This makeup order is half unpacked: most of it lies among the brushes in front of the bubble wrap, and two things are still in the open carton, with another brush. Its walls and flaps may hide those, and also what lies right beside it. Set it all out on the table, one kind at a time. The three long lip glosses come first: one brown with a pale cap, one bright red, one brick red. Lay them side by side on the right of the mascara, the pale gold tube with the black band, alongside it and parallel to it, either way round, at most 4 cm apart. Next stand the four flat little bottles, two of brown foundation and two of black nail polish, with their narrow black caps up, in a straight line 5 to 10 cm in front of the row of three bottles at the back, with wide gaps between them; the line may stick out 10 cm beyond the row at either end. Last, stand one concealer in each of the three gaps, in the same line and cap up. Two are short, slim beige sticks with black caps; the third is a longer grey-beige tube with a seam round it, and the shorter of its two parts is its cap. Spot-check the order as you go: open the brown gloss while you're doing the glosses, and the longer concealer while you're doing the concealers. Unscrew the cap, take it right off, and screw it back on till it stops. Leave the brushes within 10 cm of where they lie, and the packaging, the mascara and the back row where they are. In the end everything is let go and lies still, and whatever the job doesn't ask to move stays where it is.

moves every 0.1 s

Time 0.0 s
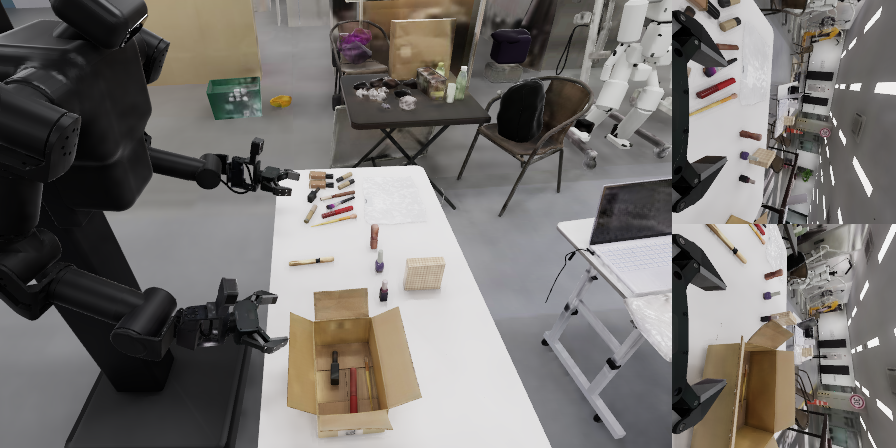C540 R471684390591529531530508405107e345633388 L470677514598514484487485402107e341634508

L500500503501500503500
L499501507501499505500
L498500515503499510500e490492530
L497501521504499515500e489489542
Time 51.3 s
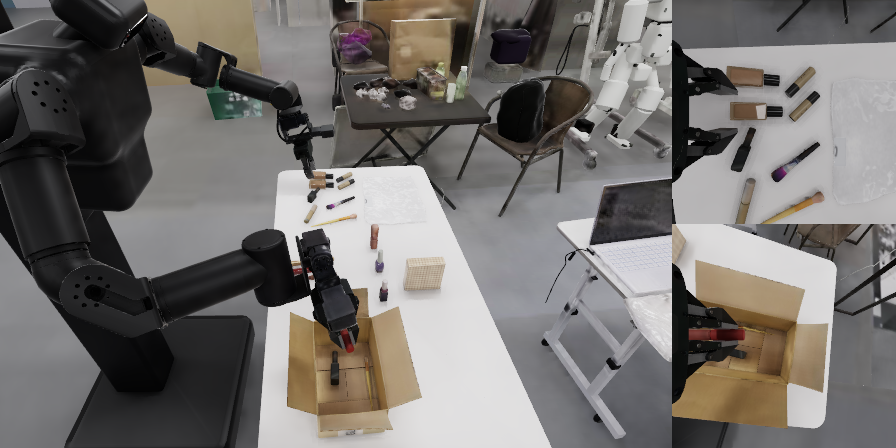C540 R502670367526595480407519469016e408614349 L473698564524597499495500400047e393603567

R496483529498483501490e504488489
R495485528498483501490e505486489
R496486528497483501490
R496488529498483501490
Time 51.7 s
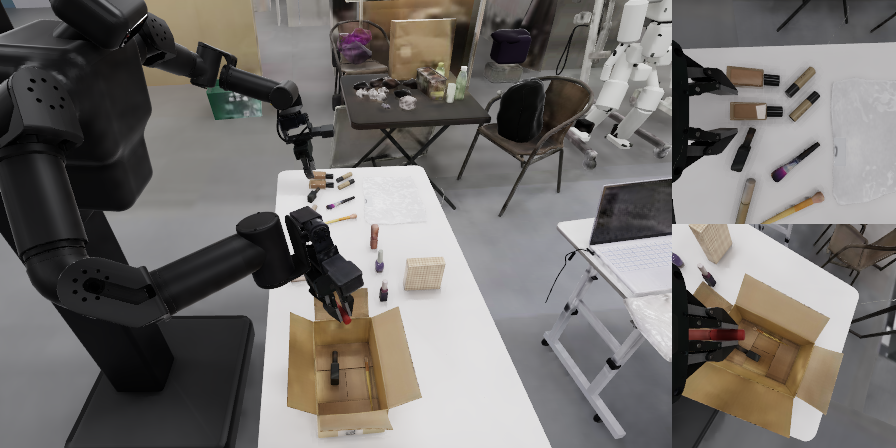C540 R500665380528595484417516446016e410610347 L473698564524597499495500400047e393603567

R495490530498482501490
R495493529498483501490
R495495530498483502490e511489499
R495498530498483502490e513488500
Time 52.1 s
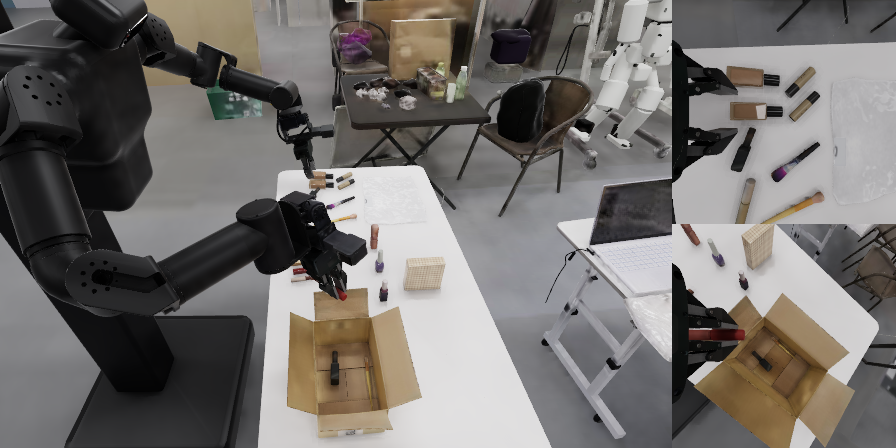C540 R497663393529595489433512427016e413608347 L473698564524597499495500400047e393603567

R497499528497483500490
R496503529498483501490
R496505532498482502490
R496508531498483502490
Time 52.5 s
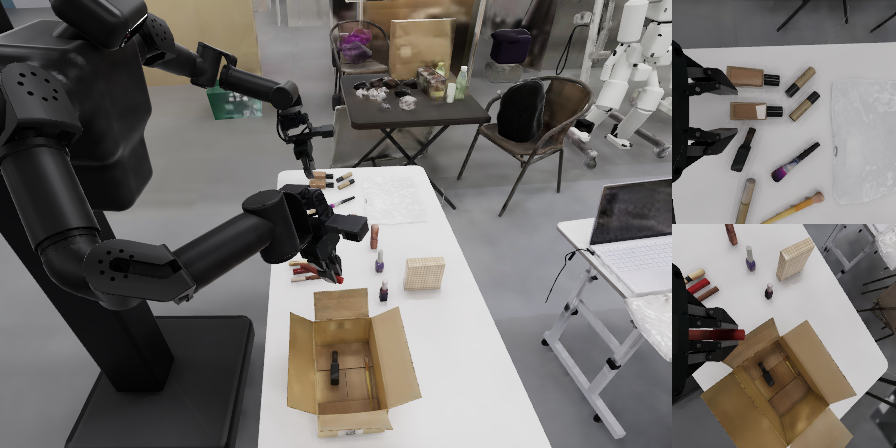C540 R495665405529595493454508412016e417606350 L473698564524597499495500400047e393603567

R496510531499483501490
R495513530498483501490e515494510
R496514529498483501490e516493512
R496515529498483501490
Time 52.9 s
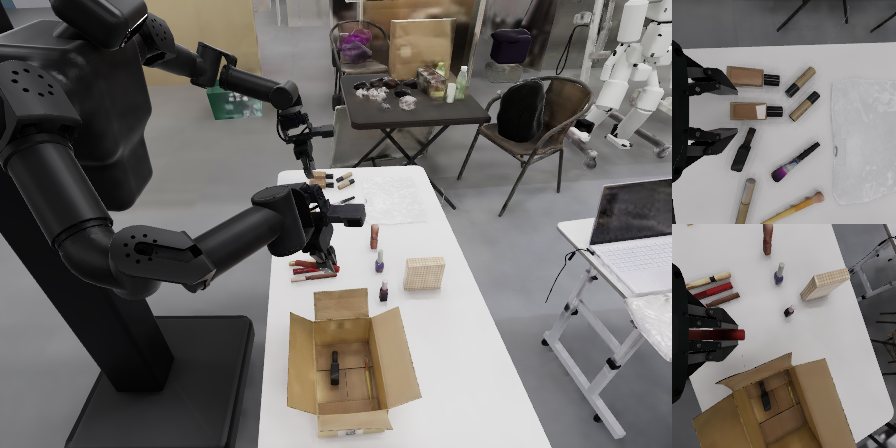C540 R493671417529596498477505403016e423605355 L473698564524597499495500400047e393603567

R496516528498484501490
R496518528498485502490
R496518528498485502490
R496521526498486501490
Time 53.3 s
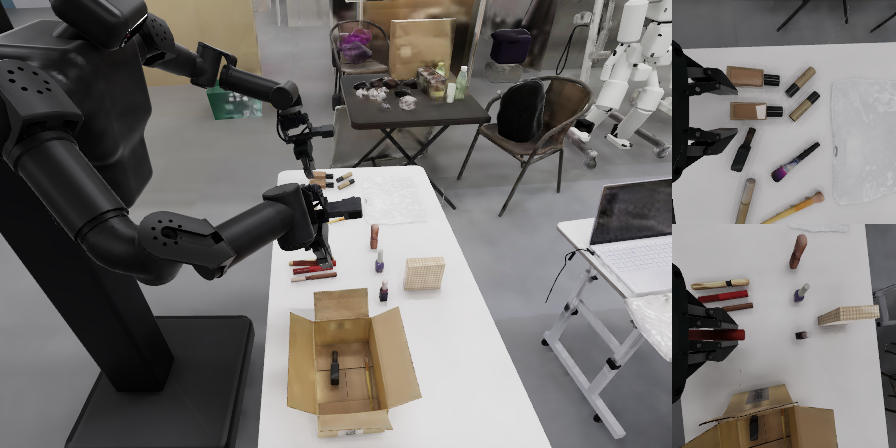C540 R491679429526596502500502400016e428606363 L473698564524597499495500400047e393603567

R497523524498487501490
R496526520498489501490
R497527518499490501490
R497530512499493501490
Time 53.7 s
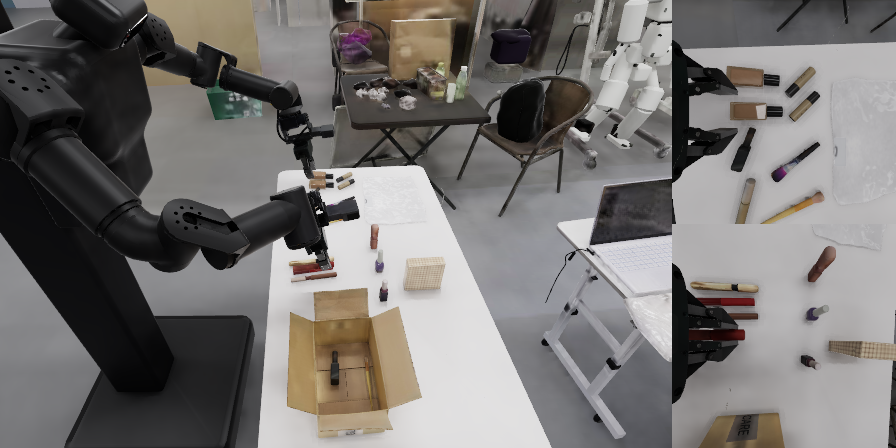C540 R490690437525597504516500401016e431607372 L473698564524597499495500400047e393603567

R499531507499496501490
R499531503
R498527501
R497522500
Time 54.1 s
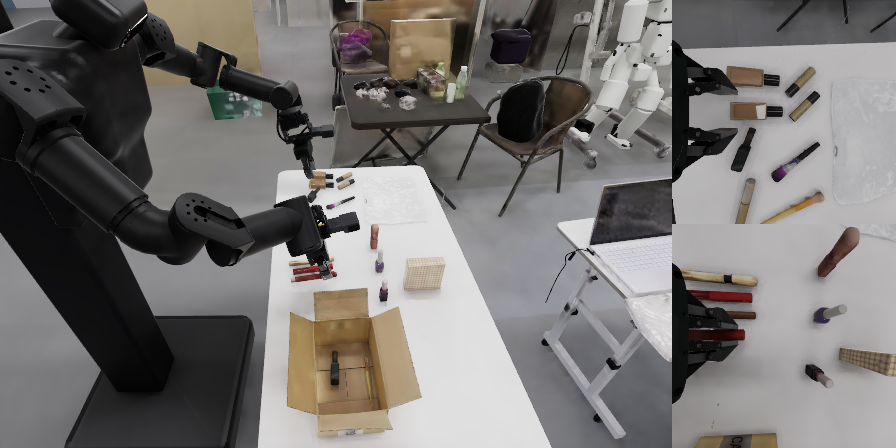C540 R490701438524597504519500402016e431609378 L473698564524597499495500400047e393603567

R498518500
R498515500
R498512500
R498510501
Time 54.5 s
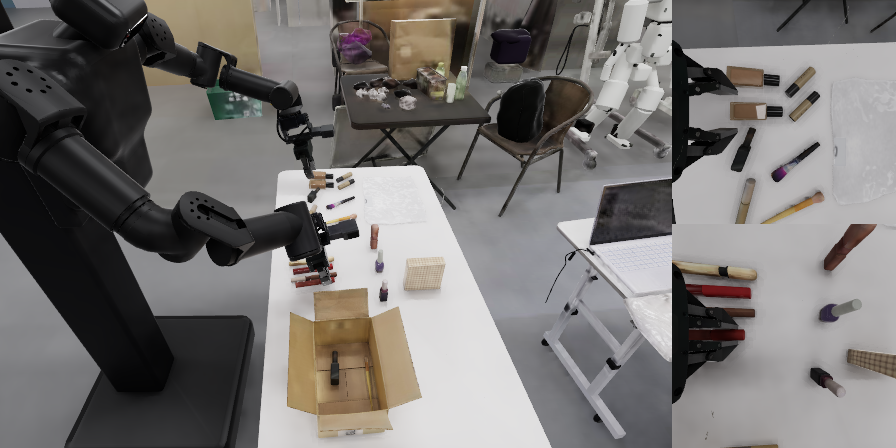C540 R490706438524597504518500402016e431611381 L473698564524597499495500400047e393603567

R499509501
R499506501
R498506500
R498508500
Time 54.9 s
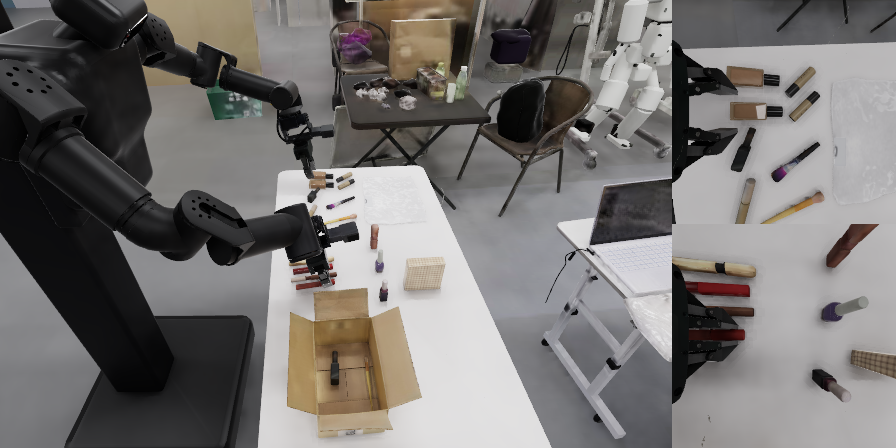C540 R490708438524597504518500402016e430611382 L473698564524597499495500400047e393603567

R498509500
R499506500
R499502500
hold
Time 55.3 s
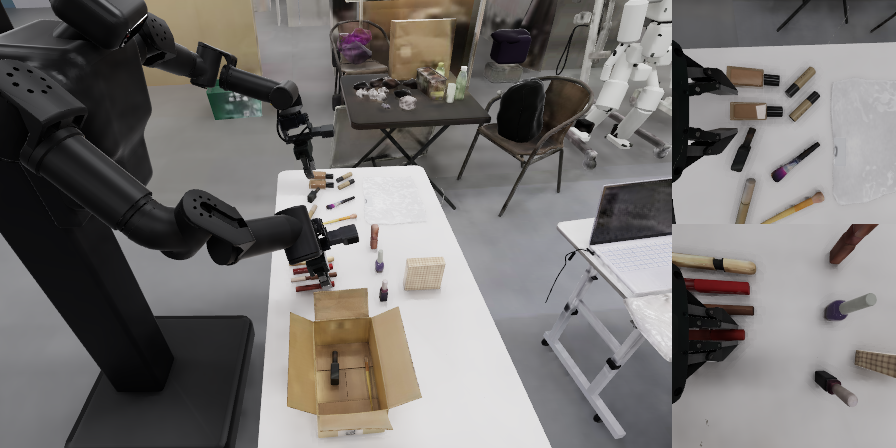C540 R490710438524597504518500402016e430612384 L473698564524597499495500400047e393603567

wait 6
R499501501500500500514 L501504500
R499501500500500500509 L501508500
R500501500500500500507 L502516500
R501499500 L503523500
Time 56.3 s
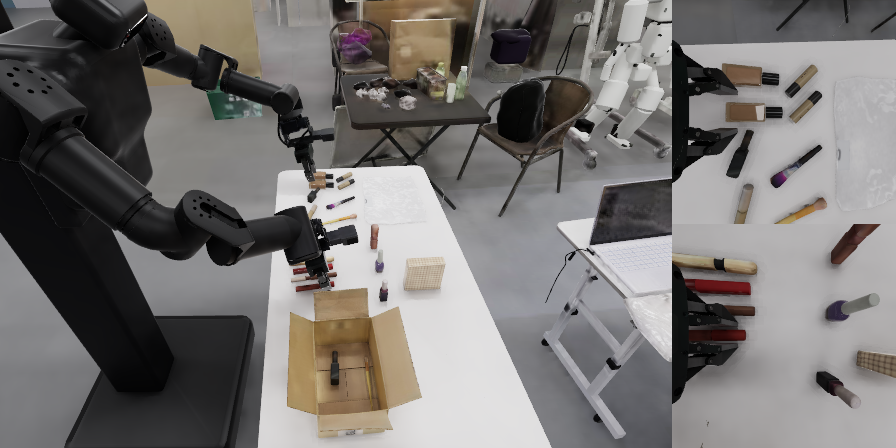C540 R489711438524597504518500402024e430612383 L474703564524597499495500400047e394605565

R500494500 L502522499
R500488500 L501517499
R500479500 L502512500
R500472500501500499500 L501510500
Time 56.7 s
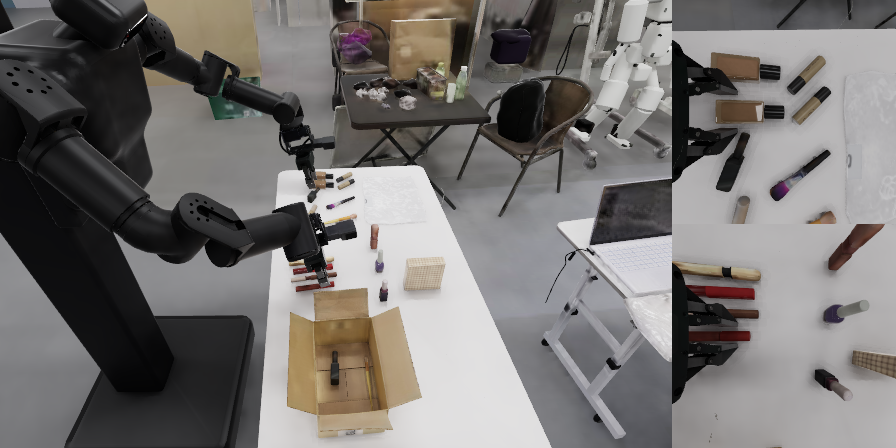C540 R488705439524597504518500402024e430611380 L475710564524597498495500400047e396608562

R501467507505501497500 L501507500
R500466511508502496500 L501505500
R499479508506502497500 L501503500
R498482510507502497500 L501501500500500500460
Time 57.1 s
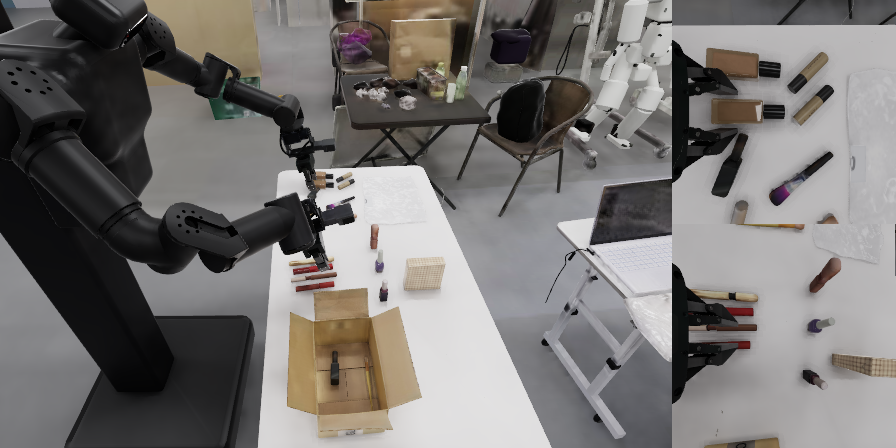C540 R488693443529595512516508402024e428610372 L475712564524597498495500400041e397609561

R498477515510503496500 L501500500501500500460
R498473518512504495515 L501499500501500500465
R498473518512504495515 L500500500500501500468
R497473519512503494510 L500494500500501500468
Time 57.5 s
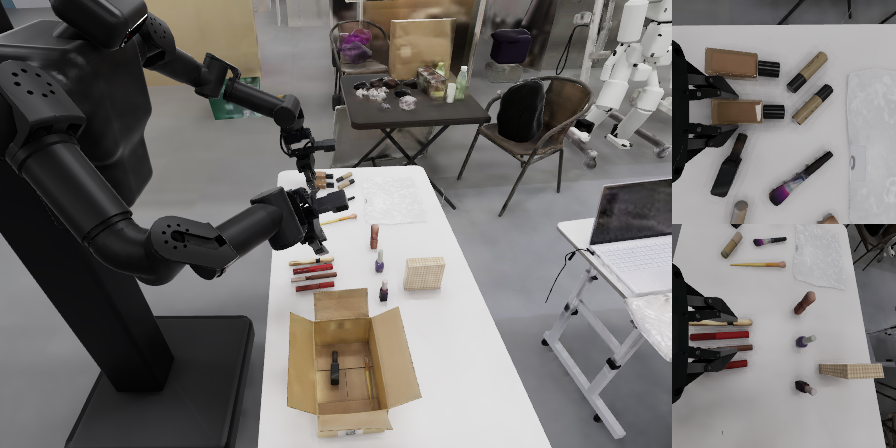C540 R488682450537589526512523404037e424612367 L475711563524597499494500400033e397609561

R498473519512503494500e485511492 L500487500500500500468
R497474518512503495500e485512494 L501479499
R497474518513504495500 L502474497500500498490
R497474518512504495500 L503478486499503495490
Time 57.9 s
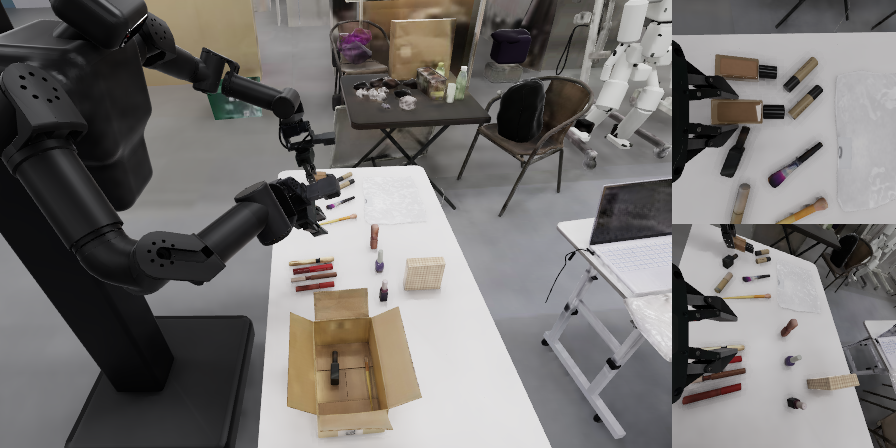C540 R487671458546580539510539408039e419615364 L475703561526597498494499400033e395606564

R497474518512503495500 L502484476498504493490
R498480514509502496500 L501490469498504492490
R498488508505502498500 L501493467498505492490
R499494504503501499500 L500494466497505492490
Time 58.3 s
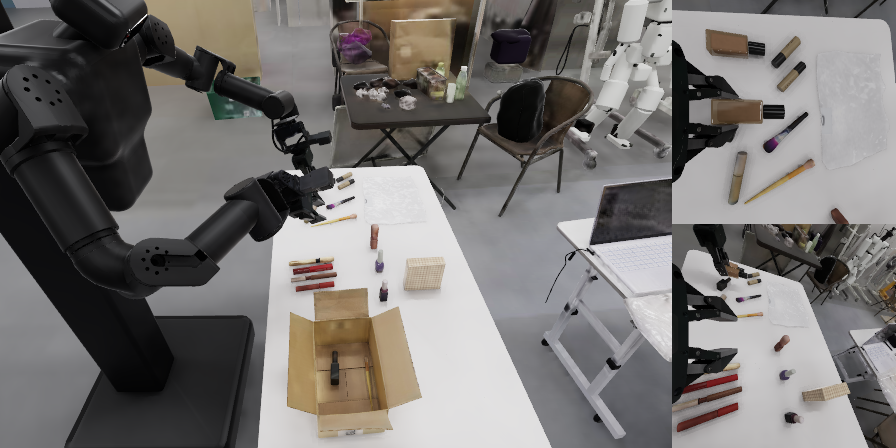C540 R486664463551573546510548413039e417617364 L477699548537593493487497401033e389606567

R500498501 L501494466497505492490
L500494467498505492490
L501494466498505492490e488509496
L501494465498505492490e488511495
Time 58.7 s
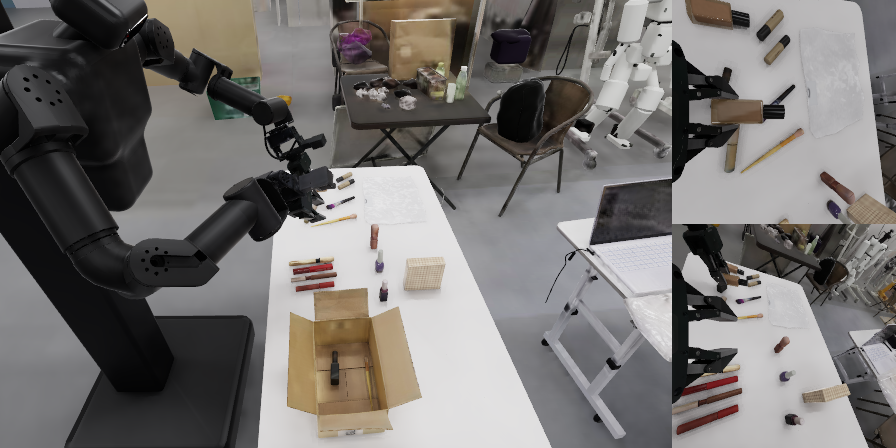C540 R486664464551572547510549413039e416618363 L478696534547587487479496402033e384608566

L502494464497505491490
L502494465497505492490
L501494465497505492490
L501494463497505492490
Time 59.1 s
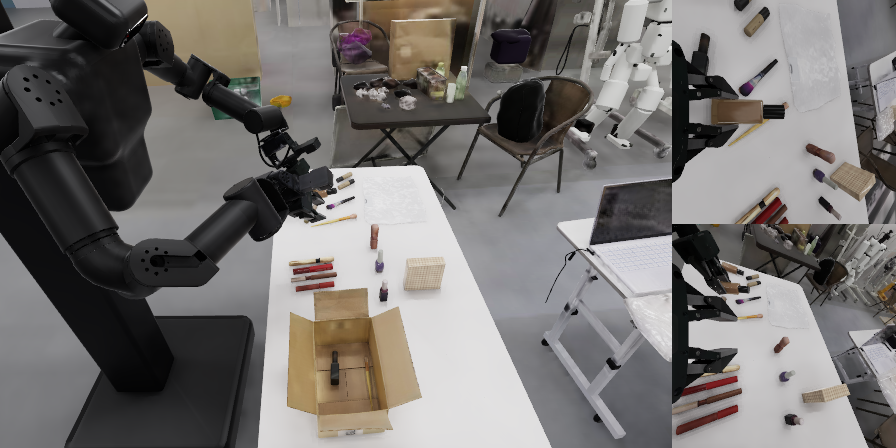C540 R486663464551572547510549413039e416618363 L479693520556580480472496404033e381612564

L500495463497505492490
L501494463497505492490
L501494464497505492490
L501493464497505491490
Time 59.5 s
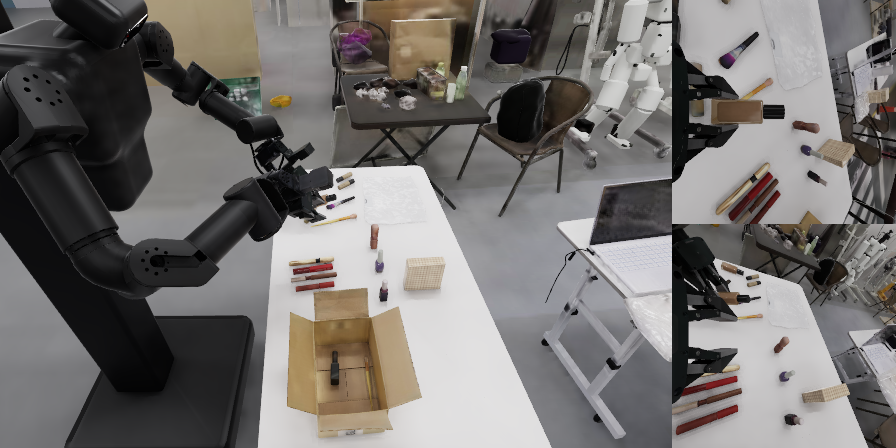C540 R486663464551572547510549413039e416618363 L481691506564572473465496406033e380616561

L501494464497505492490
L500494463497505492490
L502493463497505492490
L501493463497505492490
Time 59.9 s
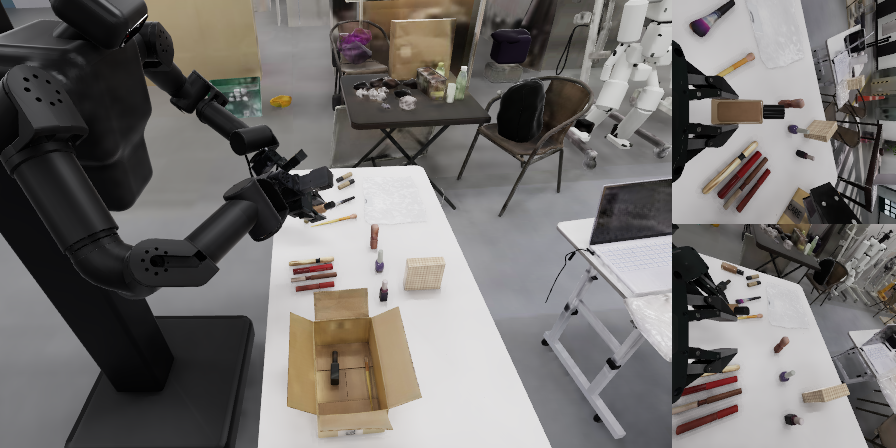C540 R486663464551572547510549413039e416618363 L481688491570562466458498409033e379620556

L502494467497504493490e497514485
L501496478498503495490e497510488
L501497483498502496490
L501497485499502496490
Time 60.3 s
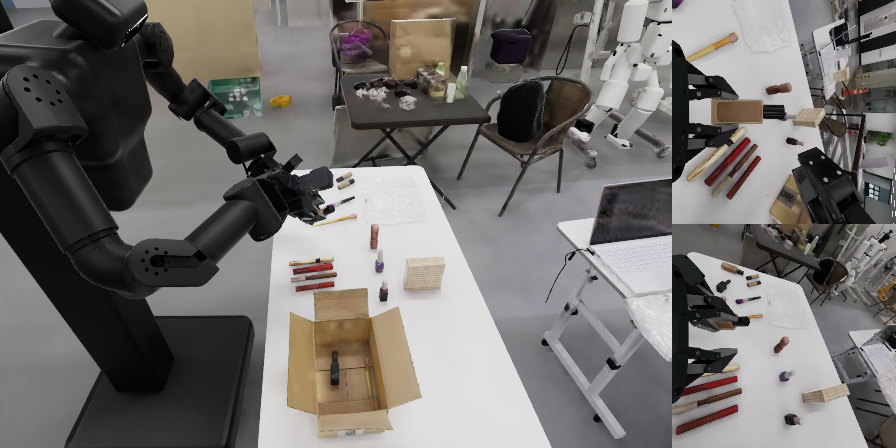C540 R486663464551572547510549413039e416618363 L482687482573556462454499411033e378624552

L500497484499502497490
L502497487499502497490
L502497490499501497490
L501498494
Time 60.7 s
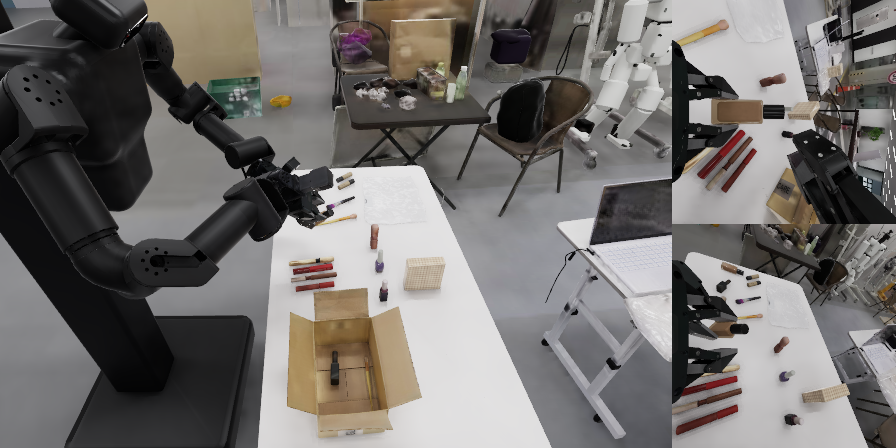C540 R486663464551572547510549413039e416618363 L482686477574553459452499412033e379626550

L501498494499501498490
L501498493
L501498492499501498490
L502497492
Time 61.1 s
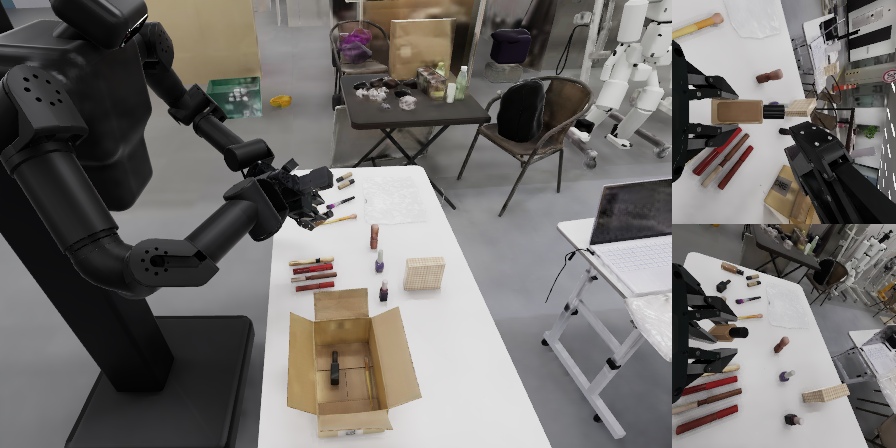C540 R486663464551572547510549413039e416618363 L482685475575551458451500413033e379627549

L501498496
L501499498
hold
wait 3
R503508505
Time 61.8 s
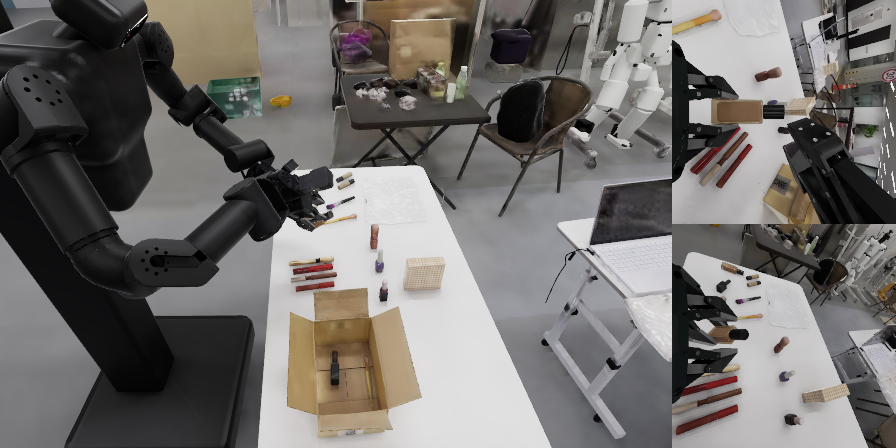C540 R487664464551572547510549413039e416618364 L482685474575550457451500413033e379627548

R507515510499500501500
R506516512
R507511511
R508510509
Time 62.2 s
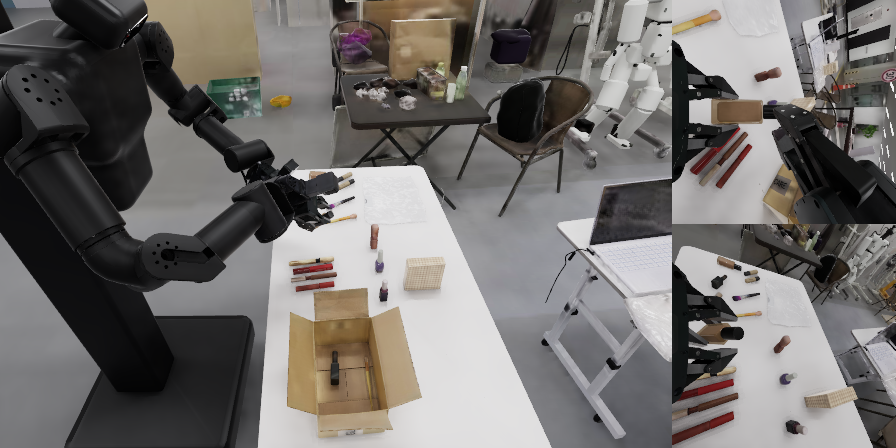C540 R490670467550573546509549413039e418619369 L482685474575550457451500413033e379627548

R508510508
R505507507
R503505505
R502502504
